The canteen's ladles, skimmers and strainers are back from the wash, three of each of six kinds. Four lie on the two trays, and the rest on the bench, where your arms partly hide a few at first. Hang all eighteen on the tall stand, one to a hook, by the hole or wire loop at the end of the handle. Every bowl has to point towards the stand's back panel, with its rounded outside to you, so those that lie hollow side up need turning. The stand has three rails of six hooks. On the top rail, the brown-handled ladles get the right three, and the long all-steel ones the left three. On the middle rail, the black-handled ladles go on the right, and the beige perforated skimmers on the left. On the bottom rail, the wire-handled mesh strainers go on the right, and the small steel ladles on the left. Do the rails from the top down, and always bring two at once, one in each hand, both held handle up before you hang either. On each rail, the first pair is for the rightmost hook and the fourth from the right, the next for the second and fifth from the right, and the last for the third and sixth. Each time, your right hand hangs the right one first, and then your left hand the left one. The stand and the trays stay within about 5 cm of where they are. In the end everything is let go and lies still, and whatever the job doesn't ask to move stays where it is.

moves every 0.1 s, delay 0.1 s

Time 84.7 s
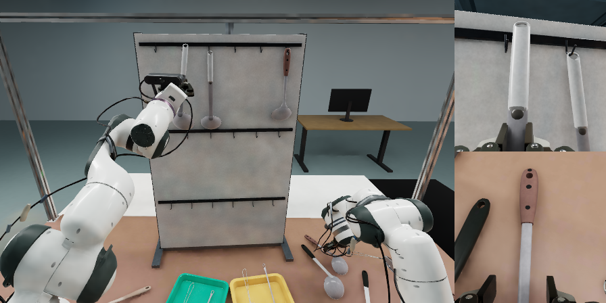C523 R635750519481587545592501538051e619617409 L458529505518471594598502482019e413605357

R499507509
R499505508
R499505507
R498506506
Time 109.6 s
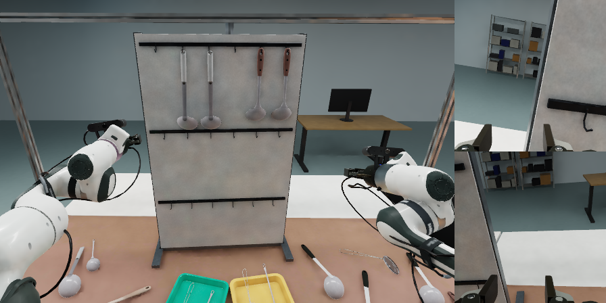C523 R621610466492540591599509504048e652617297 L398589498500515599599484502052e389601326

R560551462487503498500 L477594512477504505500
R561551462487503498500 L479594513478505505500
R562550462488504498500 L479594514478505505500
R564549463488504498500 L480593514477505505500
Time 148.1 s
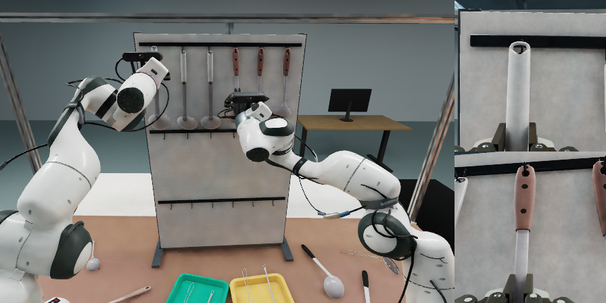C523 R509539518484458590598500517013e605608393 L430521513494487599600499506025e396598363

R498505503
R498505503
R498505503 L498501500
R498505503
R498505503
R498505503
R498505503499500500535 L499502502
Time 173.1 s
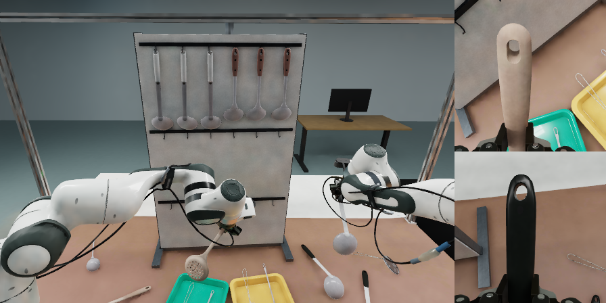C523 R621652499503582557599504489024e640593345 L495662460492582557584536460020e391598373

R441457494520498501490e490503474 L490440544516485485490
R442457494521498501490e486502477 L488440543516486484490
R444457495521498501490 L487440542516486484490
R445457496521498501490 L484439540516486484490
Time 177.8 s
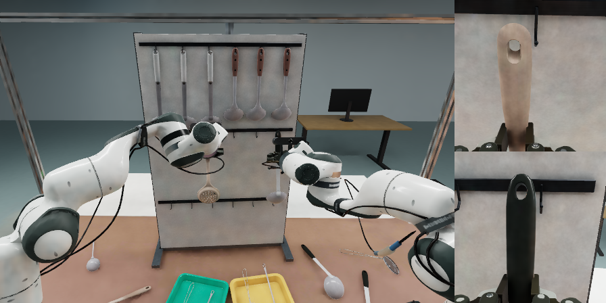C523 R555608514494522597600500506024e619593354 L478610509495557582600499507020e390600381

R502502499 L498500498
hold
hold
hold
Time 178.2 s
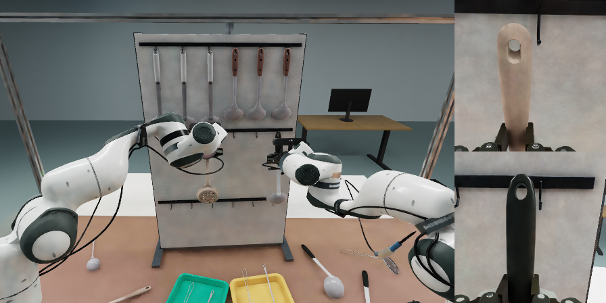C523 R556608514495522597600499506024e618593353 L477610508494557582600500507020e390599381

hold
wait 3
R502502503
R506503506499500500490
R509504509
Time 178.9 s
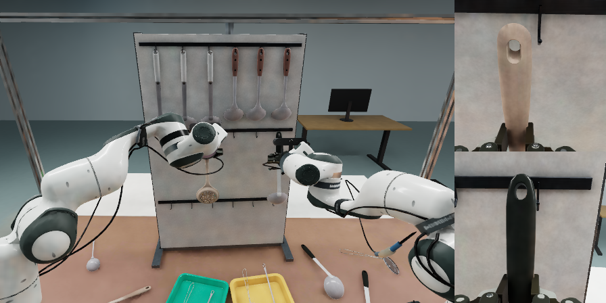C523 R557608514495522597600499505024e619593353 L477610508494557582600500507020e390599381

R509504510498499500490
R506504510
R502505511
R498506512498498500490
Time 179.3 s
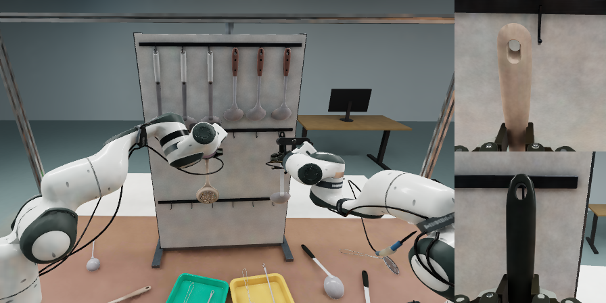C523 R561609515497522597600500503024e619593353 L477610508494557582600500507020e390599381

R495508513498497500490
R493509515498497500490
R493508514498497500490
R492506513499497500490
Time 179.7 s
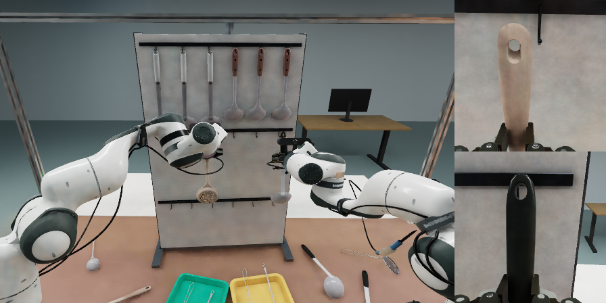C523 R562610516497523597600500503024e619593354 L477610508494557582600500507020e390599381

R492504512499497500490
R491502511499497500490
R491501511499497500490
R491501511499497500490
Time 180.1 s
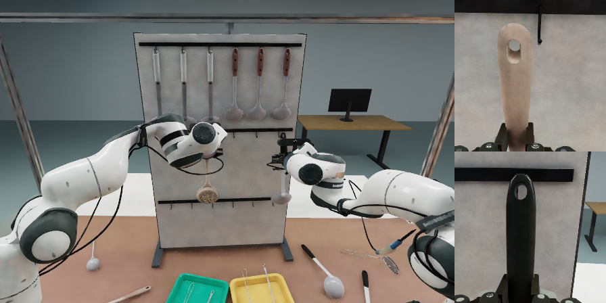C523 R562611517497524597600500503024e619593355 L477610508494557582600500507020e390599381

R491501510499497500490
R493500509
R495499506
R497499503
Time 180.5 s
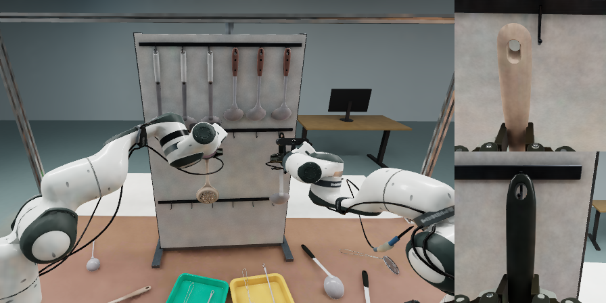C523 R560611519495525597600500505024e620593358 L477610509494557582600500507020e390599381

hold
R500499498
R501499497
R502499497
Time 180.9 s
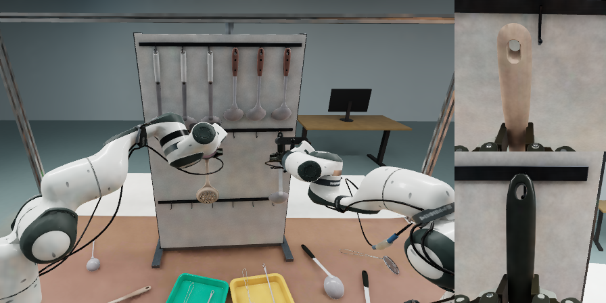C523 R559611520494525597600500506024e620593359 L477610509494557582600500508020e390599381

R502499497
R502500497
R502500497
R502500497
R502500497
R502500497
R502500497
R502500497
R502500498
R502501498
R502501498
R502502499
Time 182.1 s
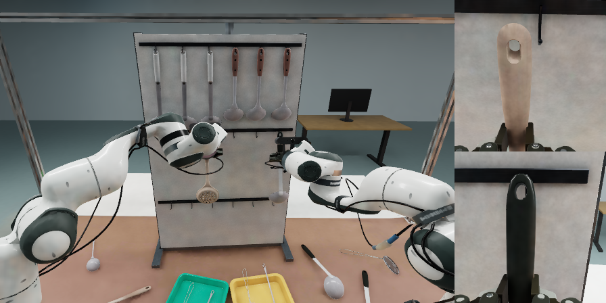C523 R559611519494524597600499506024e620593359 L477610509494557582600500508020e390599381

R502501500
hold
hold
hold
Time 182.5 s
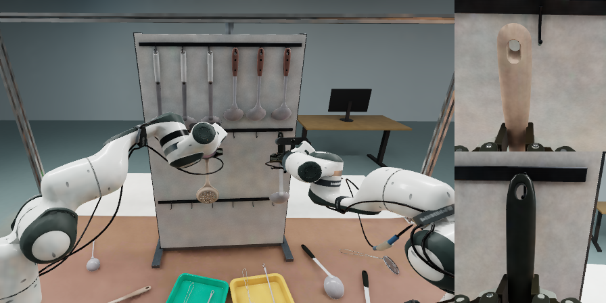C523 R560611519495524597600499505024e620593358 L477610508494557582600499507020e390599381

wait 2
R500501502 L503500501
R500502504 L505501503
R499503506 L506501504
R499505508 L507501505499500500490
R498506510 L507501505
R497508511499500500490 L506501505
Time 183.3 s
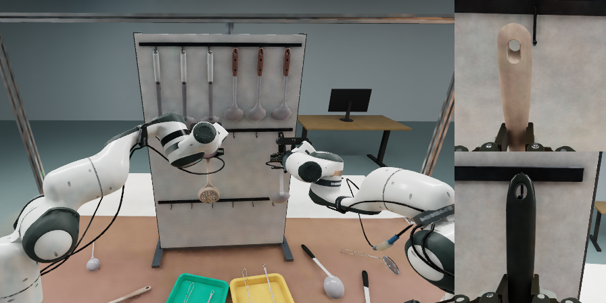C523 R560611520495524597600500505024e620593358 L479610510495557582600498507020e390600382

R496509514 L506501504498500501490
R495510515 L506501503
R495510517 L505501503
R494509519 L505501502
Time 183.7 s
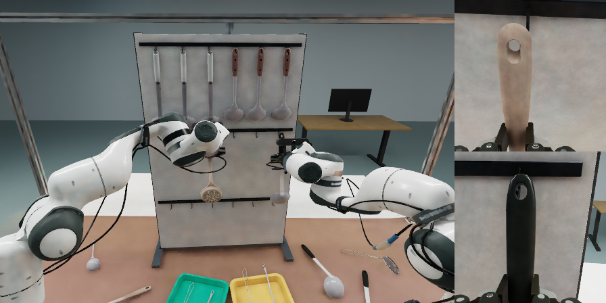C523 R561613520495524597600499505024e620593359 L481610511496558581600497507020e392601384

R494507519 L504502503
R494507520 L503502503
R494509519 L502502503
R494512518 L501501503
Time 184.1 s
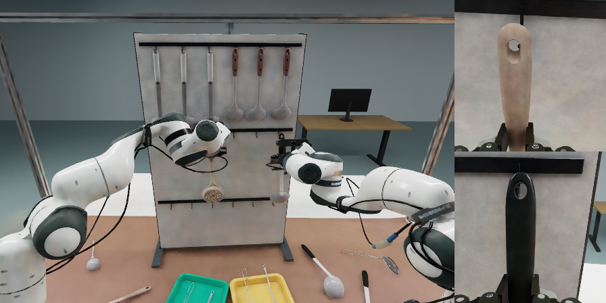C523 R561613521495524597600499505024e621593360 L482611513497559581600496507020e393602386

R494512516 L500501502499499503490
R494514515 L499500502499499503490
R494514514 L499500502500500503490
R494514514 L500501501500500503490
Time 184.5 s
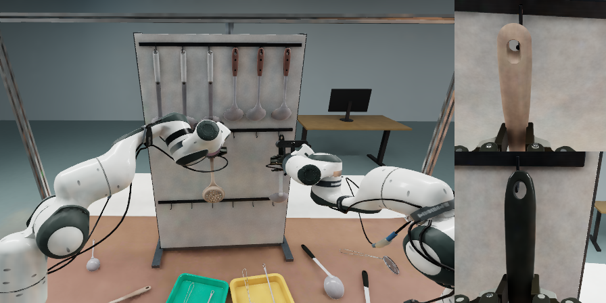C523 R561615522495524597600499505024e621593362 L482611514497559581600496507020e393603387

R494511513 L500501500500500503490
R494509513 L499500500500500503490
R494507512 L499499500500500503490
R494506512 L499499499500500503490
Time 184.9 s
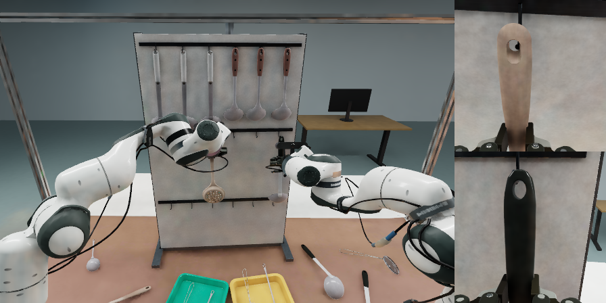C523 R561617523495524597600499505024e621593362 L482612514497559580600496507020e394603388

R494505511 L499499499500500503490
R495505511 L499499499500500503490
R495504511
R495502510
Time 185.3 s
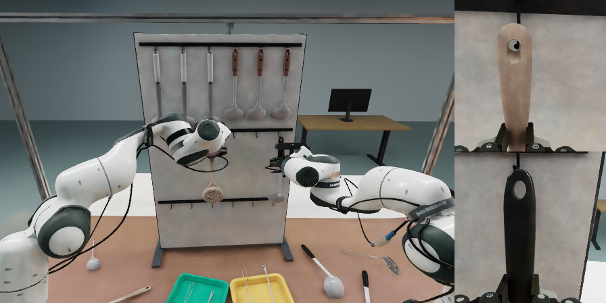C523 R560618524496525597600499504024e622594364 L482612514496560580600498507020e394603388

R496499507
R498497503 L499499502
R499494500
R501493498
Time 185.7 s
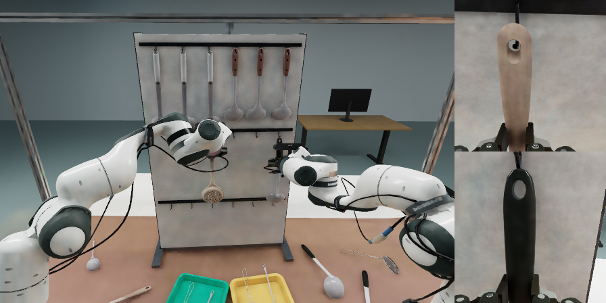C523 R559620526495526596600500505024e622594367 L482612514495560580600498507020e394604388

R501492497
R501492497
R501492497
R501492497
R501492497
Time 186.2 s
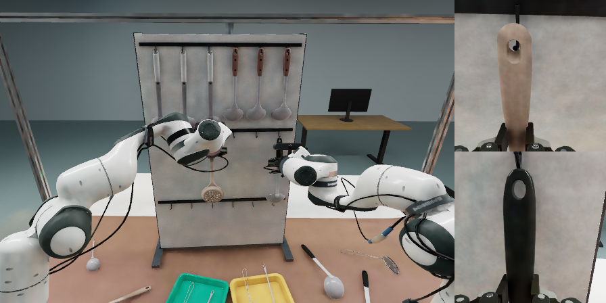C523 R559620526495526596600500505024e622594367 L482611514495559580600499507020e394604388

R501493497
R501493494
R502493490
R503494487
R504496485
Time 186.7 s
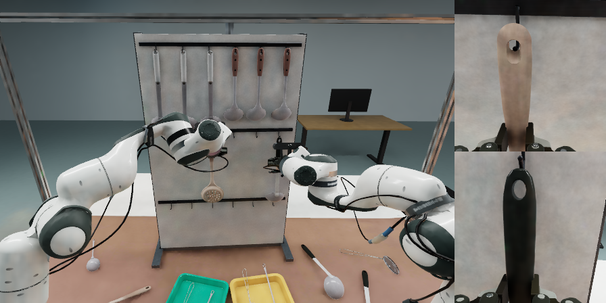C523 R559618525495525597600500506024e622594366 L482611514495559580600499507020e394604388

R505499483
R505501482
R506508481
R506518481496500502490
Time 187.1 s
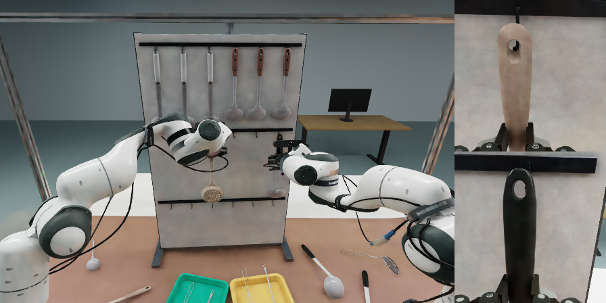C523 R558612522495521598600498505024e621593362 L482611514495559580600499507020e394604388

R507526480494500502490
R507529480494500502490
R507528480494500502490
R507526479494500502490
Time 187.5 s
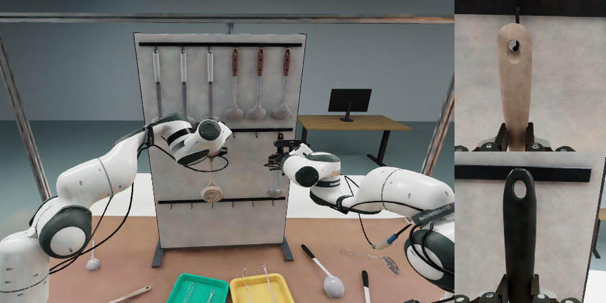C523 R559612519496521598600498505024e620593358 L482611514495559580600499507020e394604388

R508523481494501502490
R509520483493503501490
R510518485493504500490
R512516488493506499490
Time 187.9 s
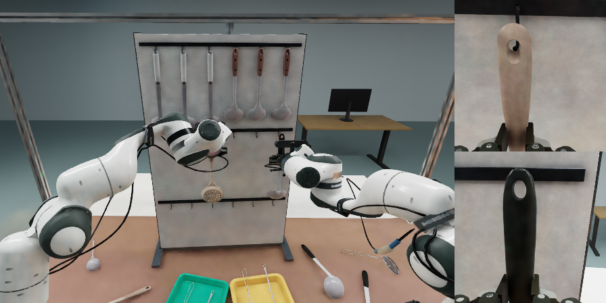C523 R559610516497522598600499503024e619593355 L482611514495559580600499507020e394604388

R513516490493507498490
R513516491493507498490
R513516492493507498490
R513514493493507499490
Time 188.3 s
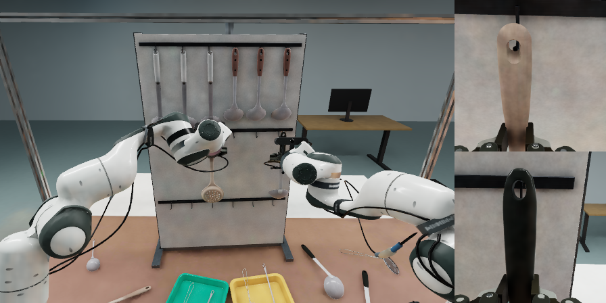C523 R561608514504523597600498497024e618593352 L482611514495559580600499507020e394604388

R512513494493507499490
R511512495493507499490
R510511495492506498490
R509512496492506498490
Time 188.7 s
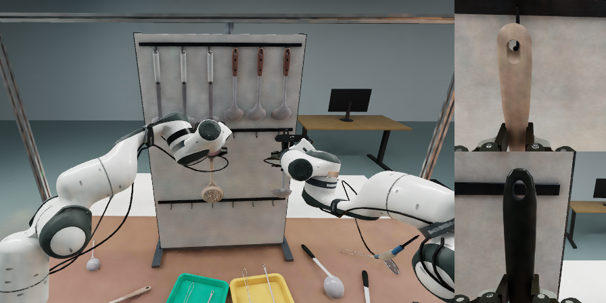C523 R563605513511525596599497490024e618593351 L482611514495559580600499507020e394604388

R507515497493504499490
R505519498494502499490
R503523499494501500490
R503525499493501500490
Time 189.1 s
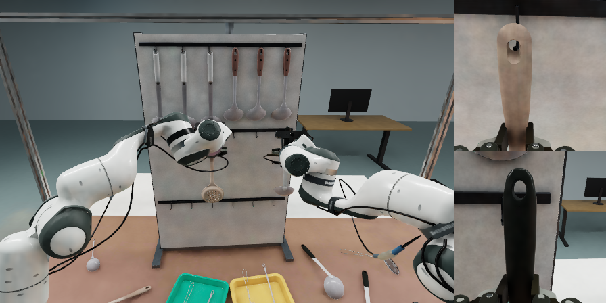C523 R564602512514525596599496486024e618593351 L482611514495559580600499507020e394604388

R503525499493500500490
R502525499493500500490
R501523499495500499490
R501519500496500499490
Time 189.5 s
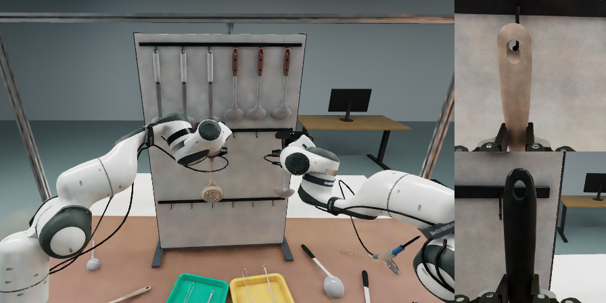C523 R565606512515528595599496486024e618593350 L482611514495559581600499507020e394604388

R501513500
R500506501
hold
R500498502
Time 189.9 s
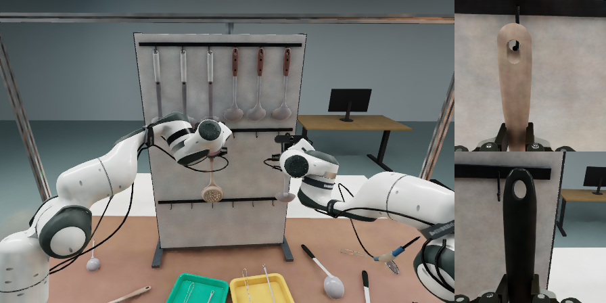C523 R565609511515531594599495486024e618593350 L482611514495559581600499507020e394604388

R500498502
R499498502
R498498501
R498499501
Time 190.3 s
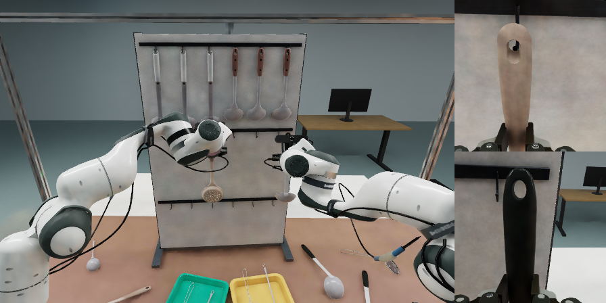C523 R565609511515531594599495486024e618593351 L482611514495559580600499507020e394604388

R498499501
R499499502
R499499502
R499499502
R499498502
R499499501
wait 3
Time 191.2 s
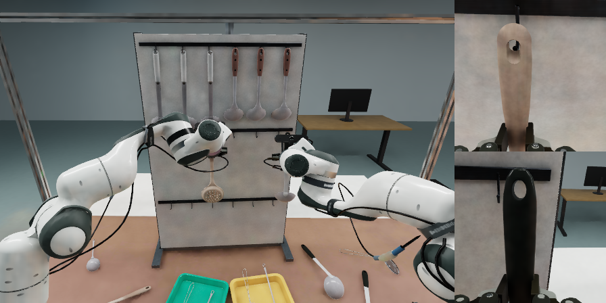C523 R565609512515531594599495486024e619593352 L482611514495559580600499507020e394604388

hold
R496500502
R491501504498500500490
R488502506
R488504507497501500490
R489504507
R492504508
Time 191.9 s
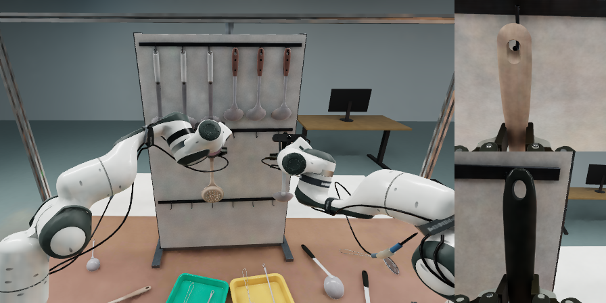C523 R562609513514533593599495487024e619593354 L482611514495559580600499507020e394604388

R495504508
R497503508
R498503508
R499501506
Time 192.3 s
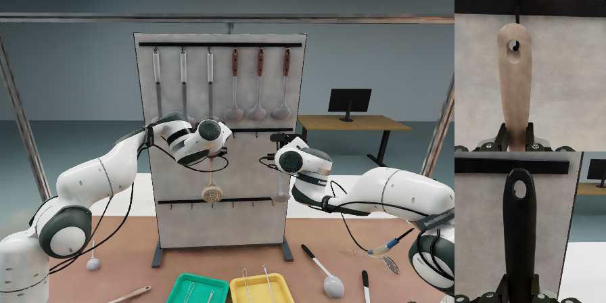C523 R561611515514535593599496487024e619593358 L482611514495559580600499507020e394604388

R500499504
R500497503502501498490
R501496501502502498490
R501497501
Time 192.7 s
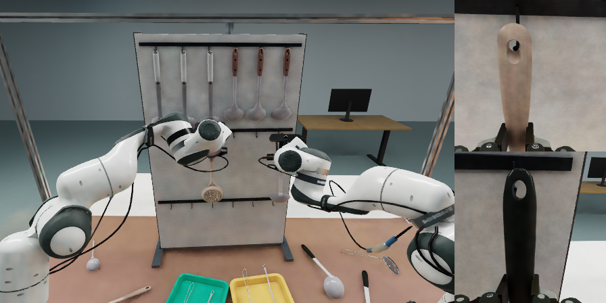C523 R561612516514534593599495487024e619593359 L482611514495559580600499507020e394604388

R501498501
hold
hold
hold
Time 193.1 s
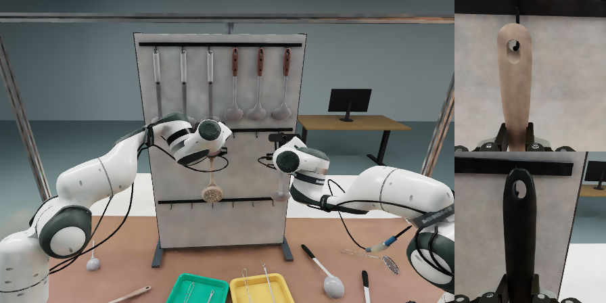C523 R561611516516533593599494485024e619593359 L482611514495559580600499507020e394604388

hold
hold
hold
hold
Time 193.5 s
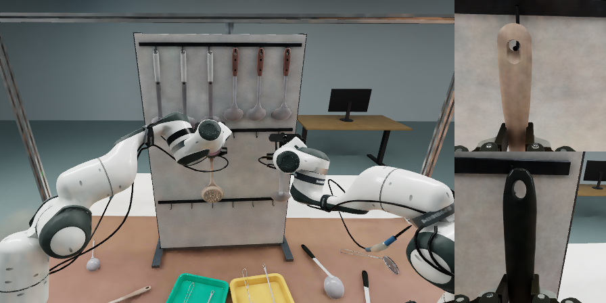C523 R561611517516533593599495485024e619593360 L482611514495559580600499507020e394604388

hold
R499501501
R499502503
R499503505
R499504507
R499505508
R499505509
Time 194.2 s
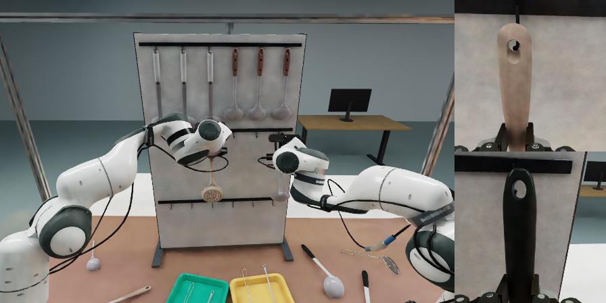C523 R561612518516533593599495485024e619594361 L482611514495559580600499507020e394604388

R499506509
R499506509
R499505509
R498505509
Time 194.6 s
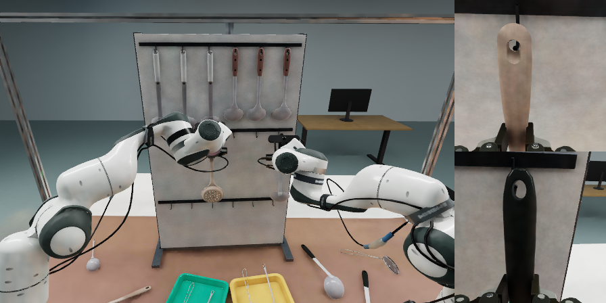C523 R561614520516533593599495485024e620594364 L482611514495559580600499507020e394604388

R498503508
R498503507
R499505504
R499507502
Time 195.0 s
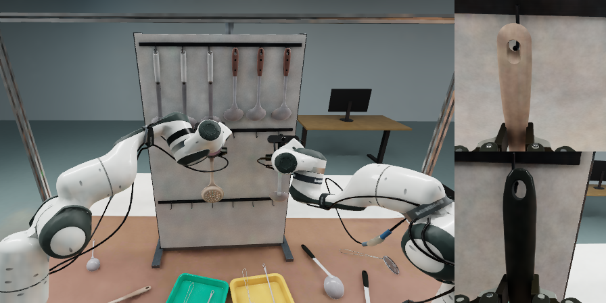C523 R561615523516533593599495485024e620594366 L482611514495559580600499507020e394604388

R499507501
R499510500
R499513499
R499515499
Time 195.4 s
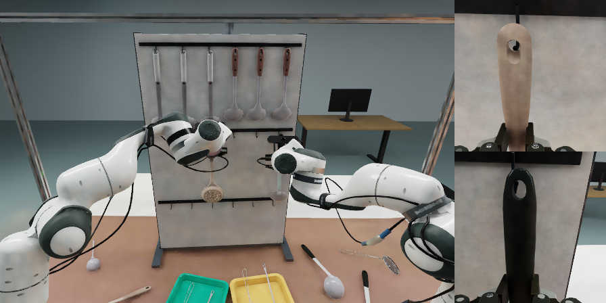C523 R561615523516532593599495485024e620594367 L482611514495559580600499507020e394604388

R499515499
R499515498
R499514498
R499514498
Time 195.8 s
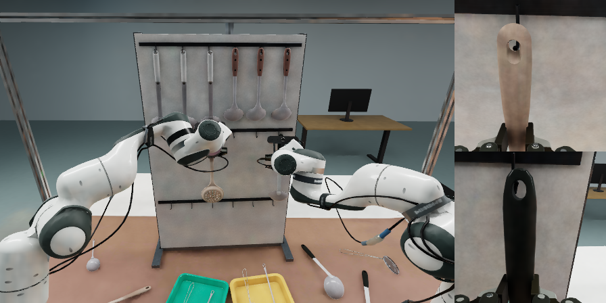C523 R560615523516532594599495485024e621594367 L482611514495559580600499507020e394604388

R499514498
R499514498
R499514498
R499514498
R499514498498500499527 L499501502501500501490
R499514498498500499527 L499502504502500501490
R499513494498500499527 L499503506
R499509491498500499520 L499504507502501501490
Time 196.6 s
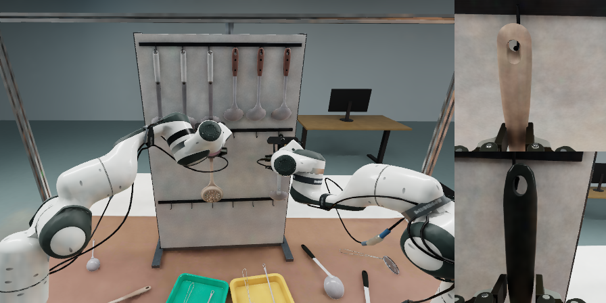C523 R560618523516533593599494485043e620594367 L481612514494558581600500508020e394604388

R499496488500500500508 L500504508
R500487486 L501504510
R500484483 L502504511
R502483480 L502504512
